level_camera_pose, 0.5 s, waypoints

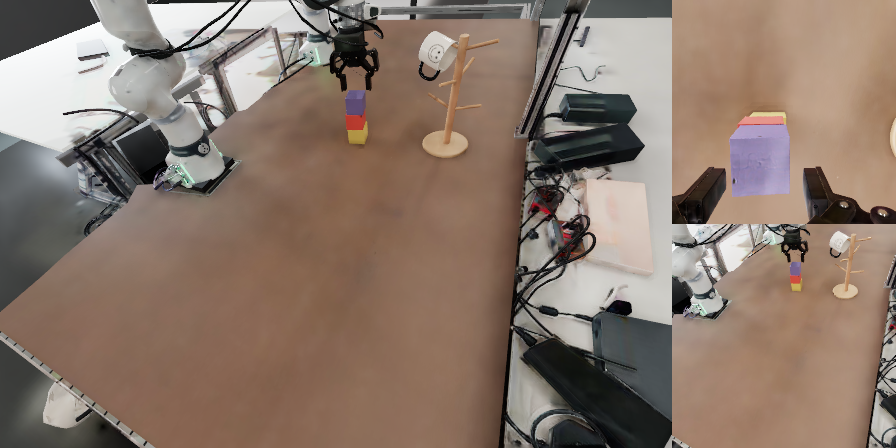R 12 453 968, 2 100 -2, 97 -3 -25, 64. Camera 642, -9 75 65, 99 12 0
R503613492502600498597497475064

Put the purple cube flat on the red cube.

R500604493500600500597500477064
